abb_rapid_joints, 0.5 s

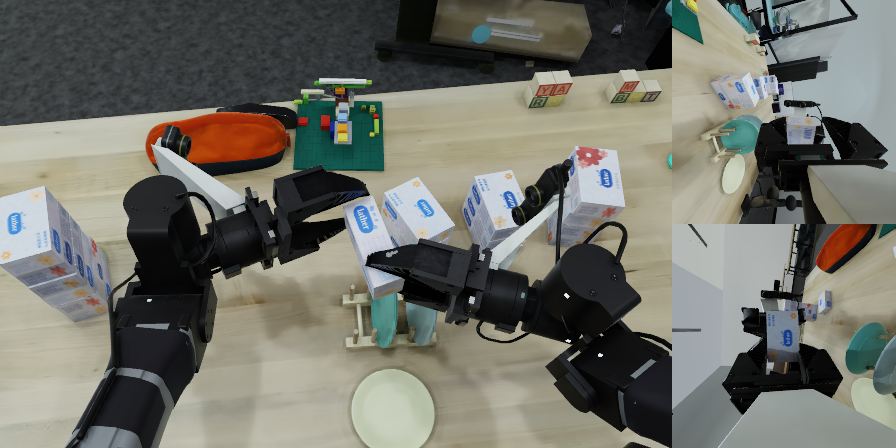R joints 27 63 24 38 -39 78, 257 16 240, 40 92 -1, 17 -9 -98, 58. L joints -6 77 42 24 66 -70, 328 45 257, 32 -95 -7, -14 -12 98, 80. Camera 19 90 768, 49 -5 -87, -11 -99 0
T_ROB_R: MoveAbsJ [26.8,63.5,24.1,38.4,-39.3,78.0], vmax, fine, tool0;
T_ROB_R: g_MoveTo 58.1;
T_ROB_L: MoveAbsJ [-5.7,76.7,42.5,24.2,65.9,-70.4], vmax, fine, tool0;
T_ROB_L: g_MoveTo 80.0;

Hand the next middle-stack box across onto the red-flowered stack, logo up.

T_ROB_R: MoveAbsJ [26.7,66.8,43.2,4.1,-21.6,47.1], vmax, fine, tool0;
T_ROB_R: g_MoveTo 42.1;
T_ROB_L: MoveAbsJ [-7.1,74.7,41.6,9.2,24.9,-51.2], vmax, fine, tool0;
T_ROB_L: g_MoveTo 80.8;
